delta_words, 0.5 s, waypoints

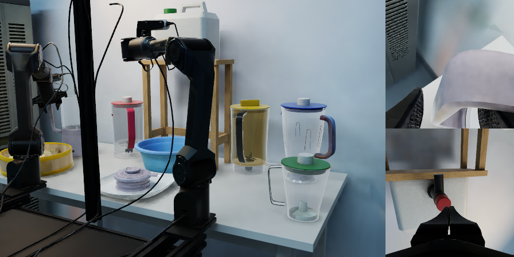R -126 -15 1341, 20 0 98, -98 -1 20, 0. L -591 214 1626, -16 68 72, 91 -19 38, 40. Camera 421, 0 18 98, 100 1 0

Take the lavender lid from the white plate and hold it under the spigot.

L right 5 up 8 near 19 tipnear 2 cw 2 tipleft 2 open 4
